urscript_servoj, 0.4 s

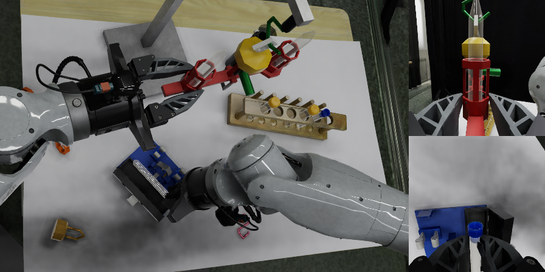R joints -60 -42 13 -108 -96 -52 26, 255 -81 49, 1 27 -96, -62 75 20, 12. L joints 73 -47 -43 -99 -41 -10 -35, 380 -47 300, 26 -96 0, -96 -26 0, 29. Camera 149 203 924, 22 -38 -90, -10 -93 37
servoj([-1.0518, -0.7253, 0.2281, -1.8919, -1.6814, -0.9066, 0.4601]) # right
rq_move(216) # right
servoj([1.2746, -0.8201, -0.7449, -1.7241, -0.7094, -0.1813, -0.6024]) # left
rq_move(161) # left

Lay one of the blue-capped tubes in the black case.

servoj([-0.9785, -0.7598, 0.1013, -1.8273, -1.6727, -0.8261, 0.4344]) # right
rq_move(255) # right
rq_move(253) # left
